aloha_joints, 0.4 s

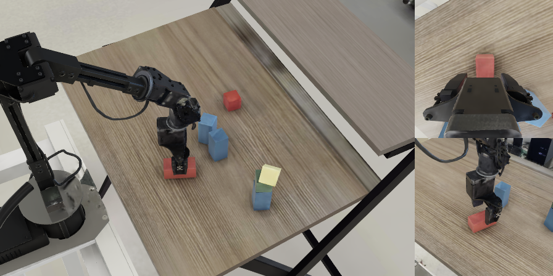R joints -1 0 39 0 52 -158, 238 -3 53, 0 -1 -100, 40 92 0, 50. Camera -14 -598 870, 30 57 -76, 89 -45 1
[-0.023, -0.008, 0.684, 0.003, 0.911, -2.762, 0.98]

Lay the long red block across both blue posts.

[-0.030, 0.052, 0.714, 0.017, 0.832, -2.779, 1.00]
